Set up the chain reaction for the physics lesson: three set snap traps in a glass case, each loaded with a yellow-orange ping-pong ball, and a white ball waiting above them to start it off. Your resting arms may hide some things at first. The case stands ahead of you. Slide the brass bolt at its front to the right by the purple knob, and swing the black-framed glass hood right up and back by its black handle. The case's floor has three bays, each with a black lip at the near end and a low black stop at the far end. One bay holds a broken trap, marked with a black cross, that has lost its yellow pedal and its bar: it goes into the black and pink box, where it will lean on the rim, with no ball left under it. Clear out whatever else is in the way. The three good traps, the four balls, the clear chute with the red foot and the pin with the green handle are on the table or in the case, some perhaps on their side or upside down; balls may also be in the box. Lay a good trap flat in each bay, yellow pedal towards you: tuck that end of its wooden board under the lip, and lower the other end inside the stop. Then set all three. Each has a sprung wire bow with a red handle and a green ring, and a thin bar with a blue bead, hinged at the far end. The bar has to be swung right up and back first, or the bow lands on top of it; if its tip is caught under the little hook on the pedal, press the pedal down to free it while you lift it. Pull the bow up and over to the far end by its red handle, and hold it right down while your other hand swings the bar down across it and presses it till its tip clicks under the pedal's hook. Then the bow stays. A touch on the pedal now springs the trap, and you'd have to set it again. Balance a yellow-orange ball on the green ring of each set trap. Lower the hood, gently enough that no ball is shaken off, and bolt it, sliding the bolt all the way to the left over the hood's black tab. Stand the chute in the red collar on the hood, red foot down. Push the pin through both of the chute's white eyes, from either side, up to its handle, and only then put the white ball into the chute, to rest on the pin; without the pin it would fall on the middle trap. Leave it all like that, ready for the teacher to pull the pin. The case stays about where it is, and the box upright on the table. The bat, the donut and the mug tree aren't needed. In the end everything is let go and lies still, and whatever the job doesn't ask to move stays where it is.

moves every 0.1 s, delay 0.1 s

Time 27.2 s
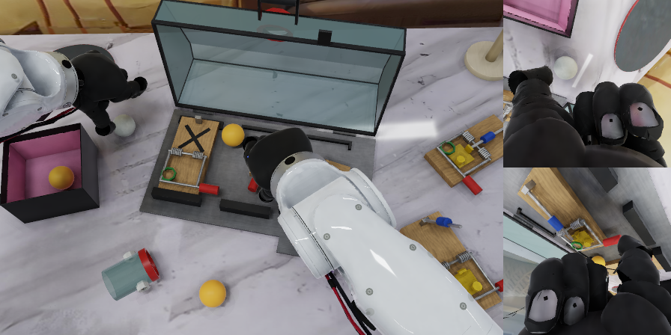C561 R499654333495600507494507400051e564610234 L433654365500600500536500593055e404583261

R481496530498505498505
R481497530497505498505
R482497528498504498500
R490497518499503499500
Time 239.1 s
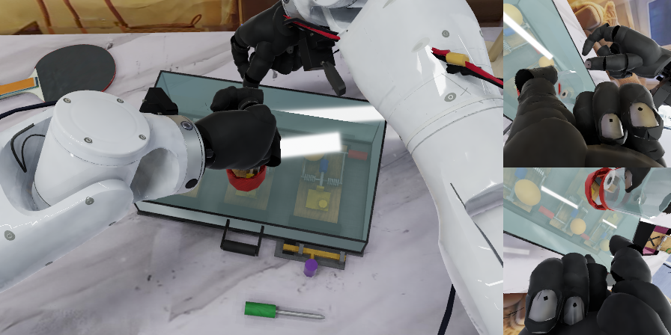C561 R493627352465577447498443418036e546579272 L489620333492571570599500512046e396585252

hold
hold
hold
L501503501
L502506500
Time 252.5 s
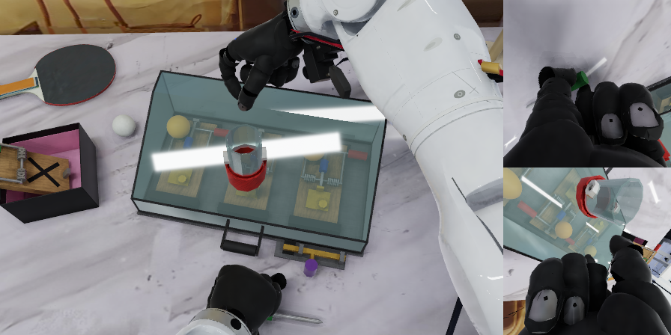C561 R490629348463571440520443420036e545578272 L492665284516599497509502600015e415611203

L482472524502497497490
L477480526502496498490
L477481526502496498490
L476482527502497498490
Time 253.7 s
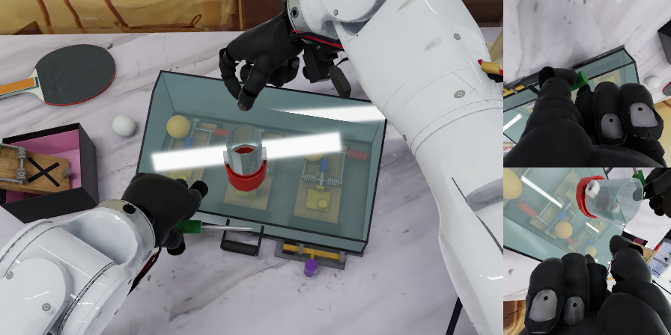C561 R490629348463571440520443420036e545578272 L466646310523597500498501600015e406607213

L475483527502496499490
L475484526502497499490
L478485524501497498490
L480486522501497499490
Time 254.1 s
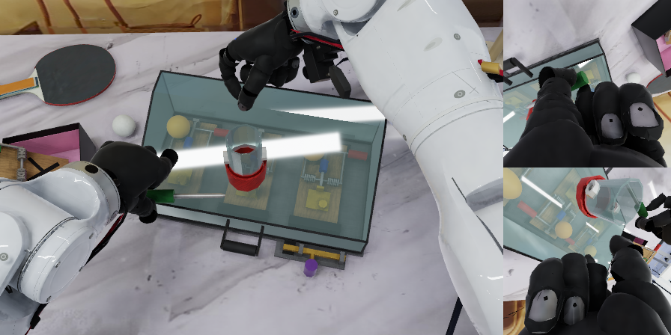C561 R490629348463571440520443420036e545578272 L457641320524597501494500600015e404606218

L484488519502498499490
L488489516502498499490
L491491513
L495492509
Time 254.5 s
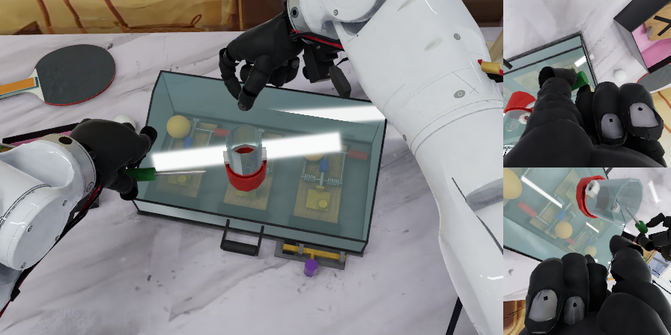C561 R490629348463571440520443420036e545578272 L451638326525597502491500600015e403605222

L501496506
L506497504
L509498503
L509498503
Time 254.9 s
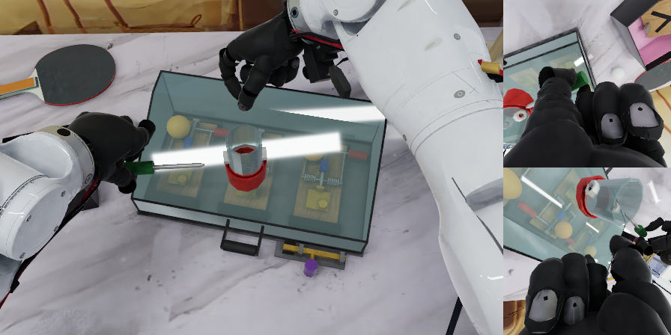C561 R490629348463571440520443420036e545578272 L451638328525597503491499600015e404605223

L509499503
L509498503
L506497503
L503497502
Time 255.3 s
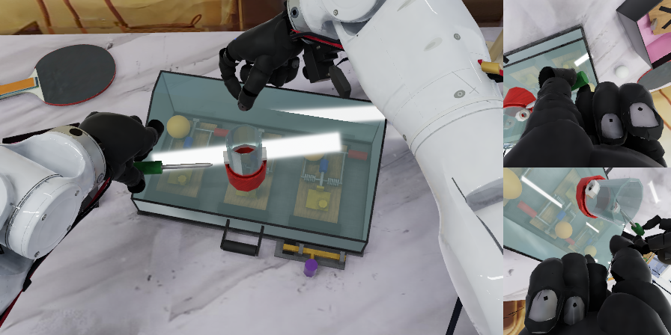C561 R490629348463571440520443420036e545578272 L453639328525597503491500600015e405606224

L502497502
L502497501
L502497501
L502496502
L502497501
L501497501
hold
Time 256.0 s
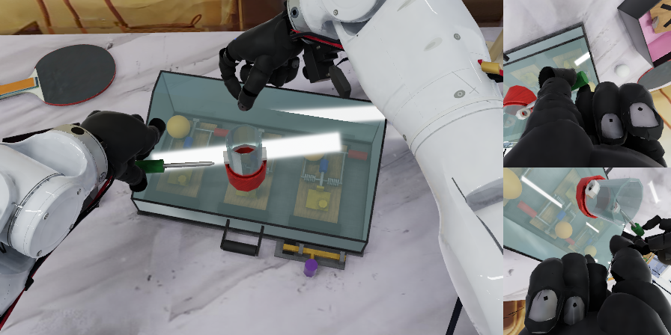C561 R490629348463571440520443420036e545578272 L454638329525597503491499600015e406606225

hold
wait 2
L504499501500497500490
L507499503500494500490
L510499501499497500490
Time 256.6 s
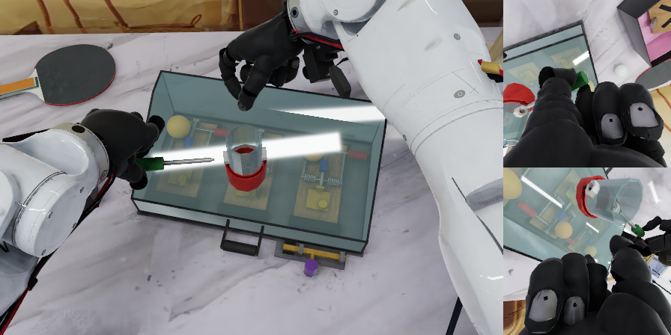C561 R490629348463571440520443420036e545578272 L454638329525597505487499599014e407606225

L509500500
L506500501
L507502500
L507502500
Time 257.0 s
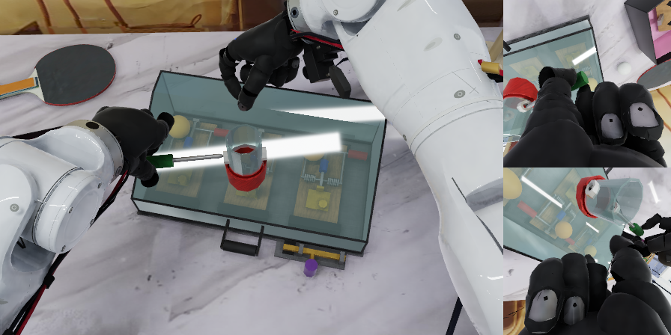C561 R490629348463571440520443420036e545578272 L458637330525597505486499599014e409607226

L507502500
L503502500
hold
hold
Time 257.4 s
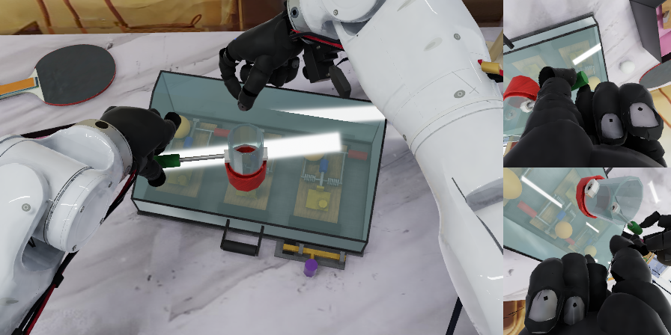C561 R490629348463571440520443420036e545578272 L460637330525597505486499599014e410608227

hold
hold
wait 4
L505500501
L511500502
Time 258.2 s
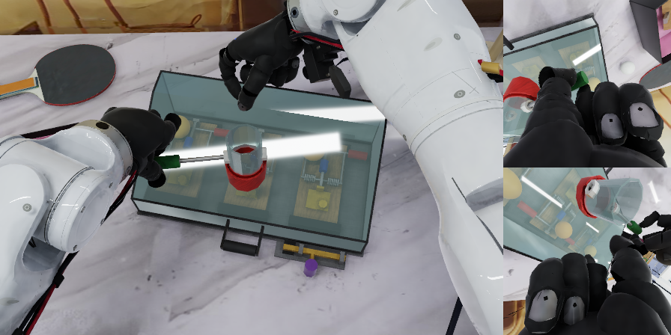C561 R490629348463571440520443420036e545578272 L460638330525597504486499599014e411608227

L514500502
L512500501500501500490
L509500501
L505499501
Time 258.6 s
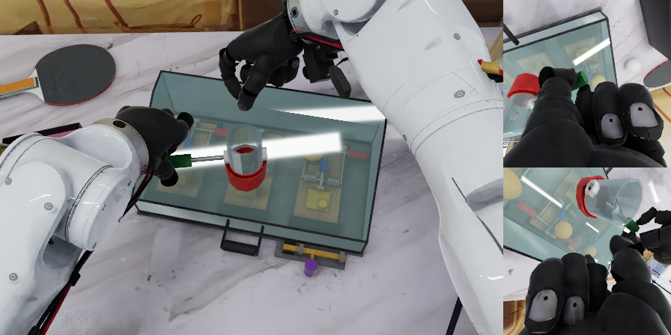C561 R490629348463571440520443420036e545578272 L464638330524597504486499599014e413609229

L505499501
L507500501
L508500501500501500490
L507500501
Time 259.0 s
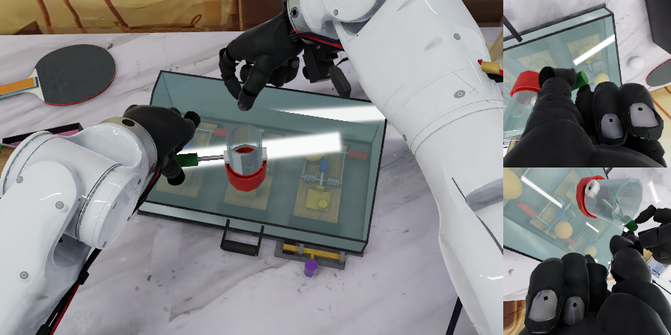C561 R490629348463571440520443420036e545578272 L467638331524597504486499599014e414609230

L504500501
L502500500
hold
hold
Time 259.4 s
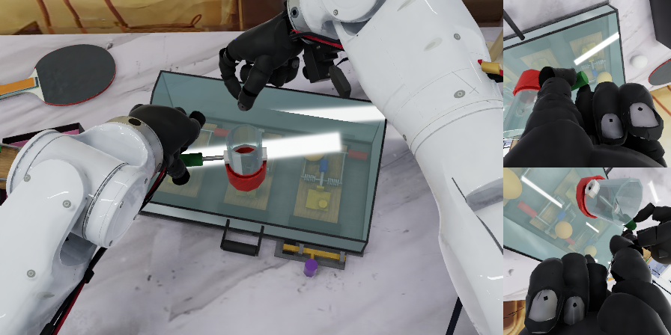C561 R490629348463571440520443420036e545578272 L468638331524597504487499599014e415609231

L503499501
L506499501
L509499501
L509500501
L509500501
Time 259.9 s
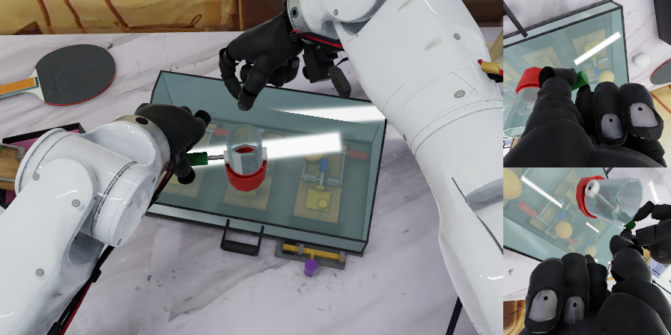C561 R490629348463571440520443420036e545578272 L470638331524597504487499599014e416609232

L509500501
L509499501
L508499501
L505500501
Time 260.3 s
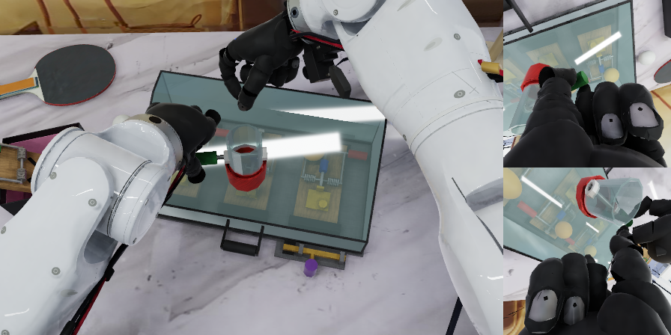C561 R490629348463571440520443420036e545578272 L473638331524597504487499599014e418610233

L505500501
L507500501
L506500500
L503500500
